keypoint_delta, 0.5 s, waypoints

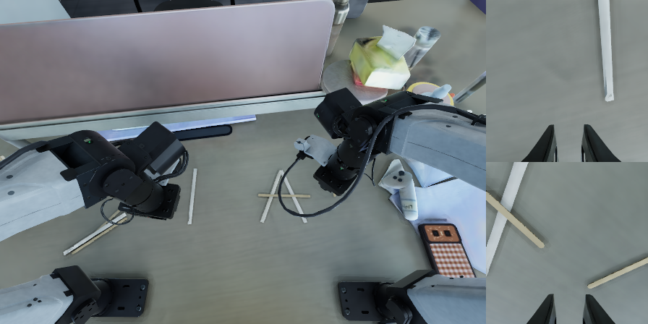R 199 480 181, 1 100 -1, 69 0 72, 19. L -180 477 121, 0 100 2, 99 0 -15, 19. Camera 554, 0 90 44, 100 1 0

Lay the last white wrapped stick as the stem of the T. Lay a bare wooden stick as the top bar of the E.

R531502511482501524515501477 L400504496494499472504499516
